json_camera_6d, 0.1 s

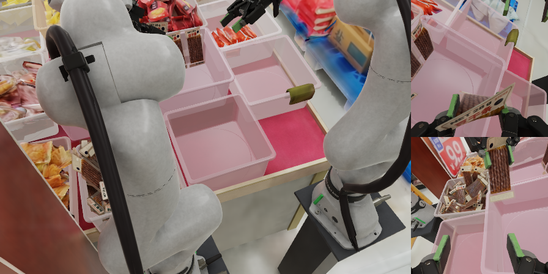R 71 -341 1121, -73 68 1, -41 -45 79, 76. L -127 -298 1110, 70 15 69, 63 32 -71, 52. Camera 1113, 0 -58 -82
{"right": {"position": [0.071, -0.341, 1.121], "rotation": [-0.544, -0.578, -0.608, -0.406, -0.453, 0.794], "gripper": 0.076}, "left": {"position": [-0.127, -0.298, 1.110], "rotation": [0.329, -0.936, -0.124, 0.631, 0.316, -0.709], "gripper": 0.052}}

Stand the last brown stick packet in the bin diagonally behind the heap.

{"right": {"position": [0.090, -0.339, 1.139], "rotation": [-0.539, -0.556, -0.632, -0.437, -0.457, 0.775], "gripper": 0.076}, "left": {"position": [-0.178, -0.307, 1.120], "rotation": [0.281, -0.960, 0.016, 0.718, 0.199, -0.667], "gripper": 0.014}}
